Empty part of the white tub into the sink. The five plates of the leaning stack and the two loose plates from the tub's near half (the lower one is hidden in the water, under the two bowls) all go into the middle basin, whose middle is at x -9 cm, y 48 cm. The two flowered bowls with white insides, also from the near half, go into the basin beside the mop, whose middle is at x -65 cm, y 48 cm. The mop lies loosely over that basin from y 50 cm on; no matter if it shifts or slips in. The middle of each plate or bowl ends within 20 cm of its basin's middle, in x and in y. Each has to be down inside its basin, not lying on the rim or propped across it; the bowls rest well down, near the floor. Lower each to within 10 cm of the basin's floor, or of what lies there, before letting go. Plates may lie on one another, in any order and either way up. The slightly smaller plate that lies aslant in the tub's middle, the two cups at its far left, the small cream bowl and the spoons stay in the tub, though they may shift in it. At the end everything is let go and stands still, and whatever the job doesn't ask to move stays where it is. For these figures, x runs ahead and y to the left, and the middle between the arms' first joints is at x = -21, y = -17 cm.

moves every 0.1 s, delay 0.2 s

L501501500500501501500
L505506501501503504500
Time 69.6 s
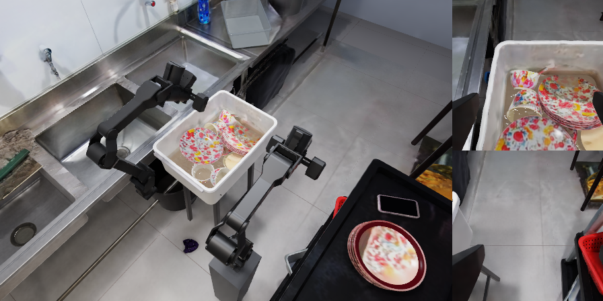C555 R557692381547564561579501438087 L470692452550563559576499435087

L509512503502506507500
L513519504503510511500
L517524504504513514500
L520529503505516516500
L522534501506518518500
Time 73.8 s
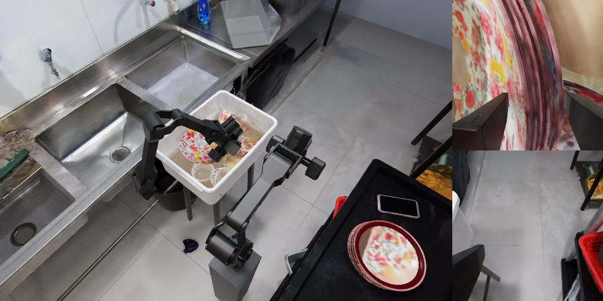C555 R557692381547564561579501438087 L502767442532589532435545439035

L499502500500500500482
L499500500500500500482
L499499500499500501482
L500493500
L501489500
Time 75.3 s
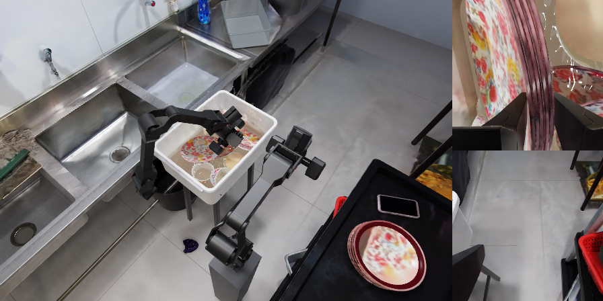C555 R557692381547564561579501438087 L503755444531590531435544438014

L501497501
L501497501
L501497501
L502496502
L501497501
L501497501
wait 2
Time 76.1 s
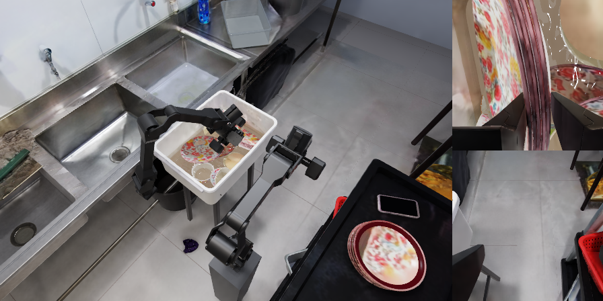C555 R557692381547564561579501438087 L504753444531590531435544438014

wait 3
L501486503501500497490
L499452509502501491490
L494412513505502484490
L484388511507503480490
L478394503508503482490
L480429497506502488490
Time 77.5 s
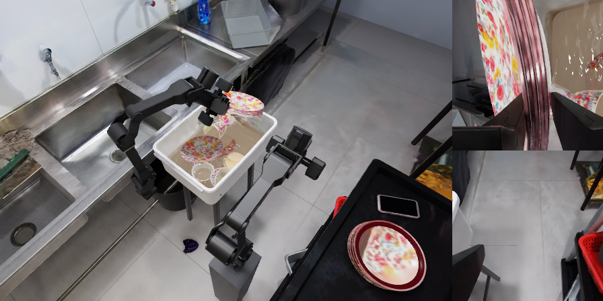C555 R557692381547564561579501438087 L497705449556574538449567446014

hold
L497501504501499500490
L489504515501495500490
L476506531502489500490
L462509545502484501490
L448513554503479501490
L432516558503475502490
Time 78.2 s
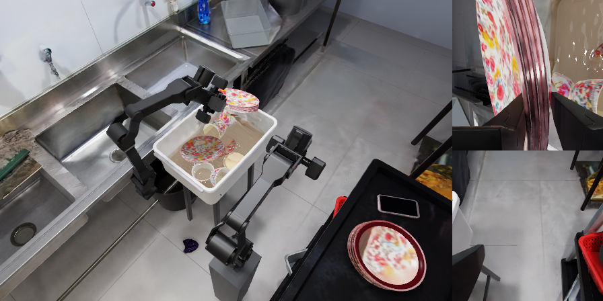C555 R557692381547564561579501438087 L491707457553573544455568442014

L419518558503472502490
L407518553503471502490
L396519545503469503490
L389519534503468503490
L387518522503468503490
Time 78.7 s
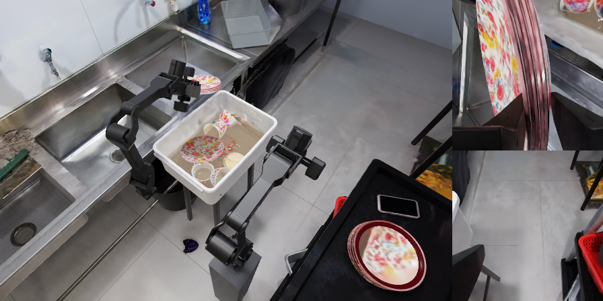C555 R557692381547564561579501438087 L453715485525571566482570431014

L389518509503470504490
L395516497502471504490
L406516489502474503490
L418513483501477503490
L434511481501481502490
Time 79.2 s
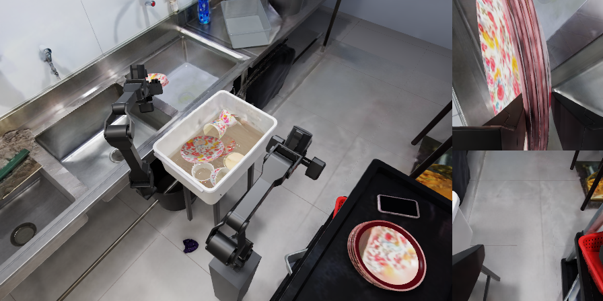C555 R557692381547564561579501438087 L398724492483568571514573433014

L452507483501486502490
L472505489500492501490
L490501496
hold
hold
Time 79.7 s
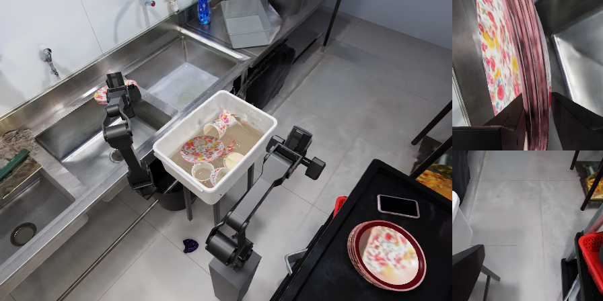C555 R557692381547564561579501438087 L372729485464567565528575440014

hold
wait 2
L496507501
L485524503498499500490
L471548504494497499490
L460570500492496498490
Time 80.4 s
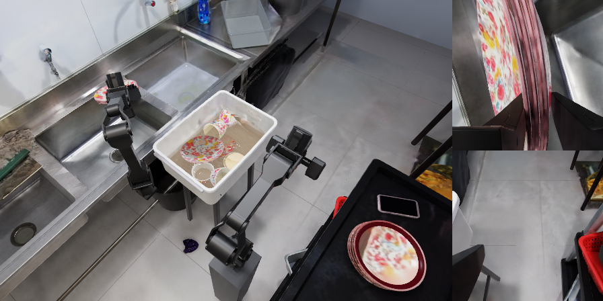C555 R557692381547564561579501438087 L371730486464566565528575440014

L456584491491496497490
L456590481492495496490
L462588473492495496490
L471578469494496496490
L481560471495497496490
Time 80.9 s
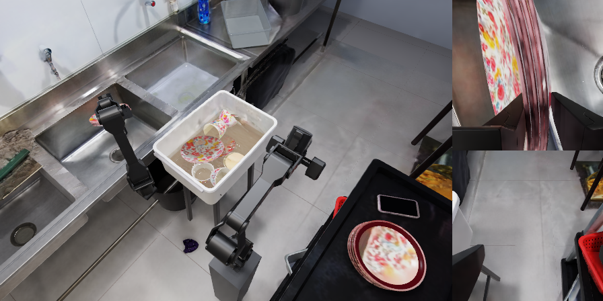C555 R557692381547564561579501438087 L352767482462576553536565433014

L490538480497499497490
L497515492
L501503499
hold
hold
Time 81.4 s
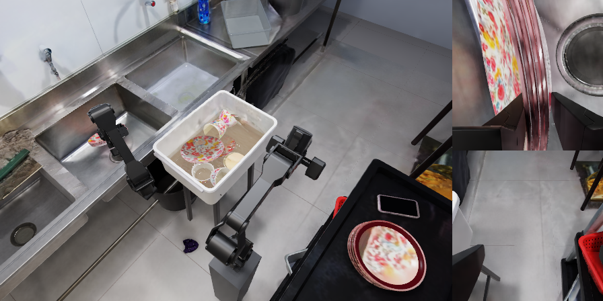C555 R557692381547564561579501438087 L344789472464580547541559431014

hold
hold
L501506498
L501511497
L502514497499500499490
L502513498
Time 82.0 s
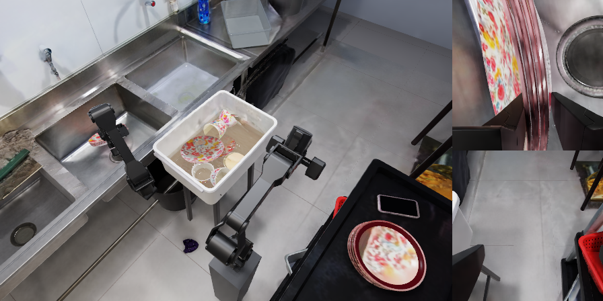C555 R557692381547564561579501438087 L345789472464580547541559431014

L501513498499500499490
L501513498
L502515497498500499490
L504516496
L502515497
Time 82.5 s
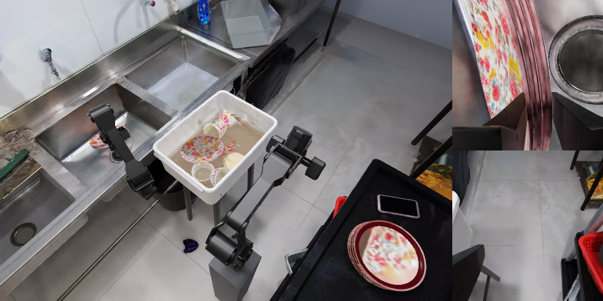C555 R557692381547564561579501438087 L345795471464581547541559431014

L503515497498500499490
L503516496
L503516496498500498490
L503517496
L503517496498500498490
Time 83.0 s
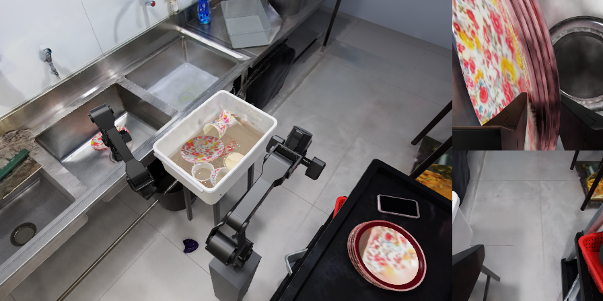C555 R557692381547564561579501438087 L346801470465581546542558430015

L503517495
L504517494497500498490
L504514494497500499490
L504511495498500499514
L504512495498500498505
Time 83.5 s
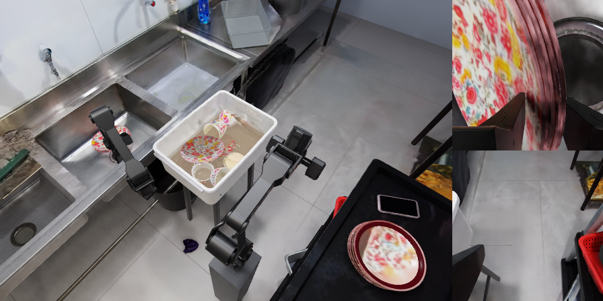C555 R557692381547564561579501438087 L346805470465581546542558430017

L505511493498500498525
L505507493498499499513
L506503493499500500509
L507502492
L507501492
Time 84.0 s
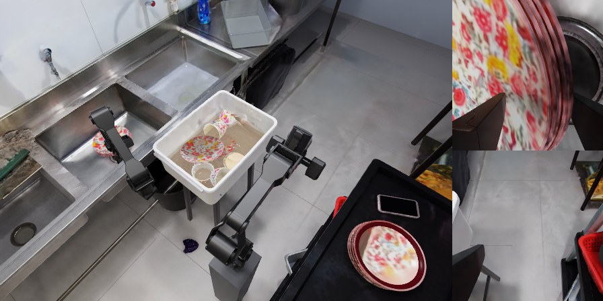C555 R557692381547564561579501438087 L347809468466583544543555429044

L505502494
L506499493
L508496491
L509493491
L508494490
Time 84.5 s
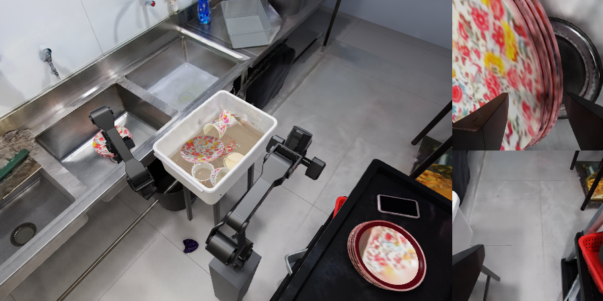C555 R557692381547564561579501438087 L349808465465583544543556429042

L506497493
L503501496
L503503497
L503504497
L503504497
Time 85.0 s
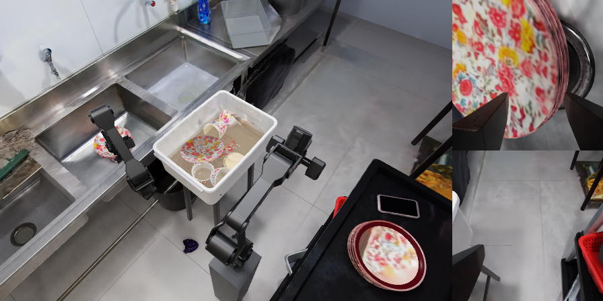C555 R557692381547564561579501438087 L350804463465582545542556429042

L503503497
L502503497
L501502499
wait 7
L502497505501500499500
L507487518503500498500
L517473536506500497500
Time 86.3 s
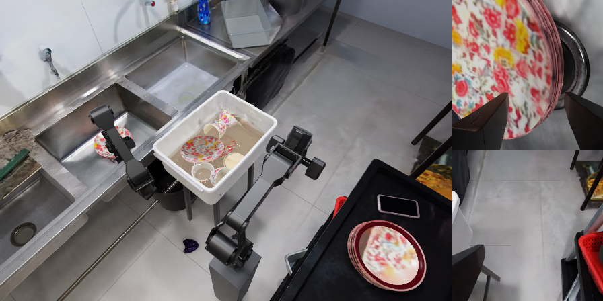C555 R557692381547564561579501438087 L351805463466583544543555428042

L529458552509500495500
L543444561511501492500
L558431564513502490500
L574420561514502488500
L588412550513503485500
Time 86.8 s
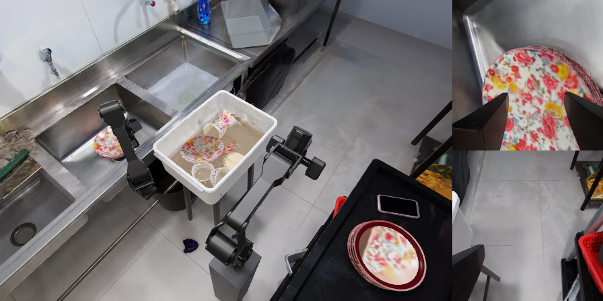C555 R557692381547564561579501438087 L365786485474579555547560435042

L597406534512503483500
L601404516511504481500
L598408498510504481500
L589415482508504481500
L576425472505504482500
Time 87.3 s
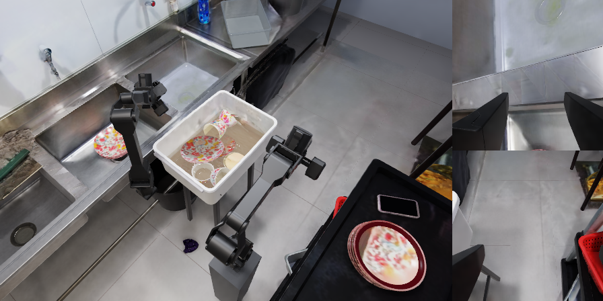C555 R557692381547564561579501438087 L407746504495571570559559444042

L559439469503503484500
L542456472502503488500
L523474482501501493500
L508490492
hold
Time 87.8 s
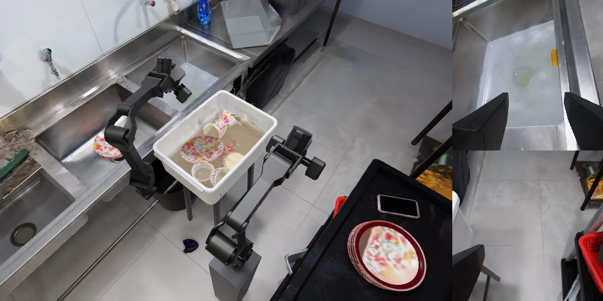C555 R557692381547564561579501438087 L444710491520563575571544445042

hold
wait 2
L506506498498501500500
L522521491491502498500
L543541480480504497500
L559558466471504498500
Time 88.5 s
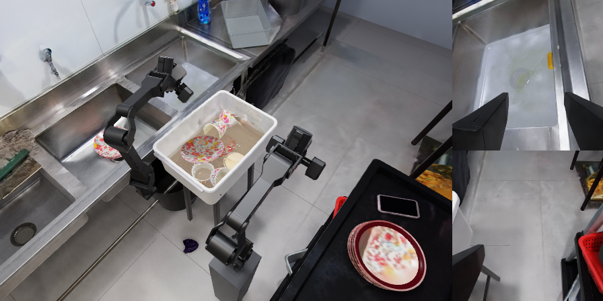C555 R557692381547564561579501438087 L446710489521564574571542443042

L566567450467504502500
L564570434465503507500
L555566422465501512500
L541558417468499517500
L527548419474499521500
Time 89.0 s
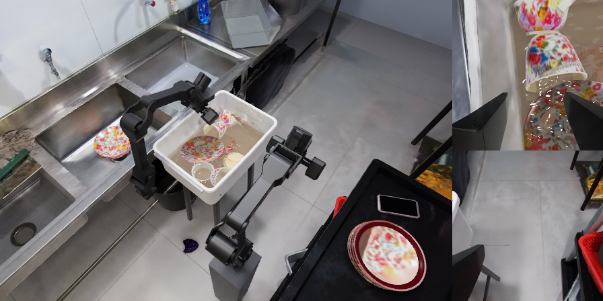C555 R557692381547564561579501438087 L472736468522591537567514427042

L515536430481499521500
L507525446488499517500
L502513468494500511500
L500505488498500505500
hold
